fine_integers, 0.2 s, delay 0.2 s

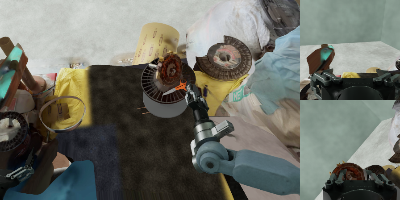R 607 -224 227, 99 -3 -15, -13 -64 -76, 42. L 423 350 340, 94 -21 -27, -22 -97 0, 104. Camera 110 14 1106, 46 -8 -88, -16 -99 0
60705,-22366,22732,-18470,8880,-16042,4164,42344,34989,33967,23849,-2702,18112,10360

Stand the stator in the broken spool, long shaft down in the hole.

61690,-22025,22423,-18322,8629,-16022,4134,42344,34989,33967,23849,-2702,18112,10360
